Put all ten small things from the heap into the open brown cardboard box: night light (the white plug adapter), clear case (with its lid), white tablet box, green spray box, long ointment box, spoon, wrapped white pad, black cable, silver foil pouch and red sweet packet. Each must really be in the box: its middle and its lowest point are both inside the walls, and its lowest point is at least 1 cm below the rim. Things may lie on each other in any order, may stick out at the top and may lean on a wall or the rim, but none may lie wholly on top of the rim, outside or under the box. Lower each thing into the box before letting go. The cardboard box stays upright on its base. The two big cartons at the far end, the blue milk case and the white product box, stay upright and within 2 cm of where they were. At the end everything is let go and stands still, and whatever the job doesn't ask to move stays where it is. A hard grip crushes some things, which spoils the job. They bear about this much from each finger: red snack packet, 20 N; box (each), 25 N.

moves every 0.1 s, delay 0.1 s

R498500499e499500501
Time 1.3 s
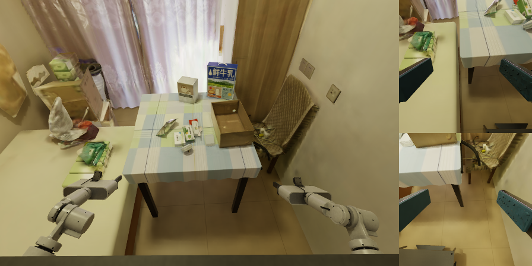C545 R597702362496570571600505501094e604645237 L393695368499565576600504499094e389645238 E500545

R493502496497500501500e498500503 L499497503
R488503491493501503500e495500506 L499497503
R483504487490503504500e492500509 L499497502
R482504483488504503500e489500510 L499497502
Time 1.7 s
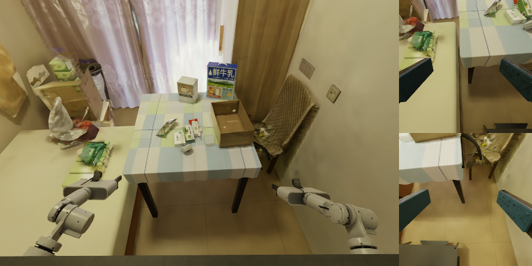C545 R595704359495575566600508498094e603645238 L393696368499565576600504499094e389645238 E500545

R483503478486505503500e488499511 L499497503
R485501475485508503500e486499512 L499498502
R488497472485510502500e485498513
R491494469485512501500e485498513
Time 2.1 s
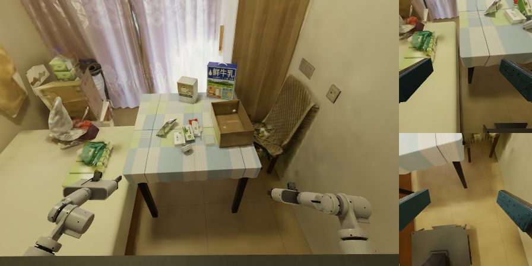C545 R588705349498587550598511485094e597645242 L393696368499565576600504499094e389645238 E500545

R494491469485514500500e485497513
R497489469486515500500e486497513
R498487470488514500500e487497511
R499486472490513499500e489497509
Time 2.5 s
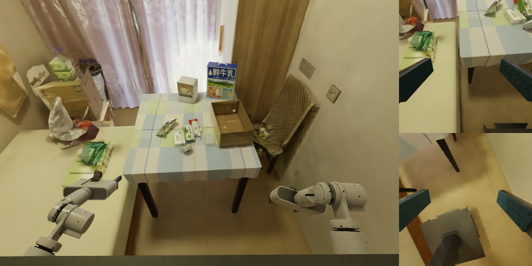C545 R586702336506595530592506462094e591644247 L393696368499565576600504499094e389645238 E500545

R499487476492512499500e491497508
R499489482494509499500e493497507
R500493490496505499500e496498505
R500497497e499499503
